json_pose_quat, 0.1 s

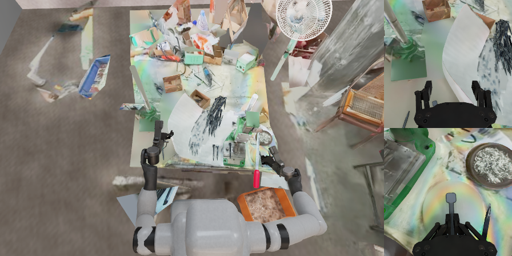R 451 -432 30, 64 27 -72, 38 -92 -1, 5. L 565 216 257, 79 -13 -60, -15 -99 1, 72. Camera 54 48 1408, 42 0 -91, -2 -100 -1
{"right": {"position": [0.451, -0.432, 0.030], "rotation": [0.079, -0.910, -0.179, -0.367], "gripper": 0.005}, "left": {"position": [0.565, 0.216, 0.257], "rotation": [0.040, 0.893, -0.067, 0.443], "gripper": 0.072}}

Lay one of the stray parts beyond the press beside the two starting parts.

{"right": {"position": [0.428, -0.390, 0.059], "rotation": [0.096, -0.906, -0.126, -0.392], "gripper": 0.000}}
